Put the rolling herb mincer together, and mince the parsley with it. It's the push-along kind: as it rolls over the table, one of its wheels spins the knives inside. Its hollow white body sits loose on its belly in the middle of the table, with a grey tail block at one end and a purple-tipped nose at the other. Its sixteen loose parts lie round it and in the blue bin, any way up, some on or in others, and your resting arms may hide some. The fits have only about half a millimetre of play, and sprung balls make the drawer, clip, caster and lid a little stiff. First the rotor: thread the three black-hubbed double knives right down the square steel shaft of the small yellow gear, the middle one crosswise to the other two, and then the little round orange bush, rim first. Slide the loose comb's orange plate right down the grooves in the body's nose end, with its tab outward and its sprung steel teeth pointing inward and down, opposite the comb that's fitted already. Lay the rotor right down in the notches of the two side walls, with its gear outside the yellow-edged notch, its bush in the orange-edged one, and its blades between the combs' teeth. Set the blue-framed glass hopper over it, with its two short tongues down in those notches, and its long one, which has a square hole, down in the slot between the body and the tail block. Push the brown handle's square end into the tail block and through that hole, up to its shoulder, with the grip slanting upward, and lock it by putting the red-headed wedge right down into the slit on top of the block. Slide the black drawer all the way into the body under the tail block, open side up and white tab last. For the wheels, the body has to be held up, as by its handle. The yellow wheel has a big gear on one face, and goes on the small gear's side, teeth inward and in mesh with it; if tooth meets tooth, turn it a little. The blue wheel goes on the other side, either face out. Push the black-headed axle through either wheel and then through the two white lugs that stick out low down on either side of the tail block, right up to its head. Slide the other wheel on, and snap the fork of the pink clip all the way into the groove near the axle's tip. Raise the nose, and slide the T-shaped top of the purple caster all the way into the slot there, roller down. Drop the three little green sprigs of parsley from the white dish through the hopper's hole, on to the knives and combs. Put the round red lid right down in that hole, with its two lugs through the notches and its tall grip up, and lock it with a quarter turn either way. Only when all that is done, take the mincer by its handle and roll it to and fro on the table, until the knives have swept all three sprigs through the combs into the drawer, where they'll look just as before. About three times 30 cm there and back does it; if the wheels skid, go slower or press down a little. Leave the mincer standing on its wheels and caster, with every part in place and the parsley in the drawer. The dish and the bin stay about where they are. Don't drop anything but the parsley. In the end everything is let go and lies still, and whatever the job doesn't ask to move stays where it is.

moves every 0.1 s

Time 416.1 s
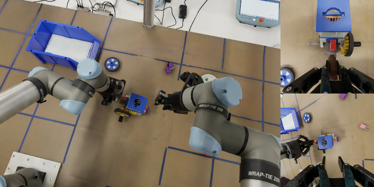C572 R517676297455589511580546460038 L466719314515599496474500404022

R475496612479520513500
R467507619476521513500
R460519623474522513500
R466520594479517509500
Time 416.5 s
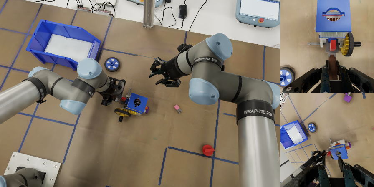C572 R511676325447585503566544439038 L466719314515599496474500404022

R460531593478517509500
R453542591476517508500
R445554593473518508500
R437566592471519508500
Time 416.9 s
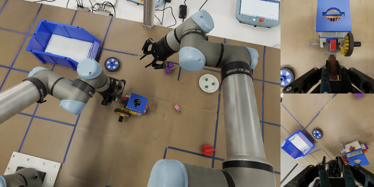C572 R500684348441580496553535423038 L466719314515599496474500404022

R448555569477515506500
R446561561477514505500
R444565553478513504500
R441570548477513503500
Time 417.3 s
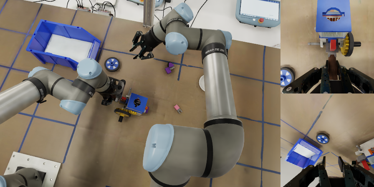C572 R487699364436576488541521411038 L466719315515599496474500404022

R441572541477513503500
R445568532479512502500
R454559523482510501500
R465545515487507501500
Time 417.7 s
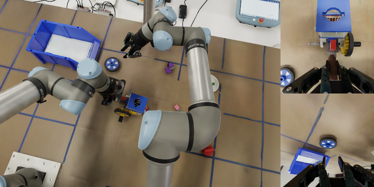C572 R475714373433572482532506405038 L466719315515599496474500404022

R477530508491504500500
R486519504495502500500
R492511501
R495507500
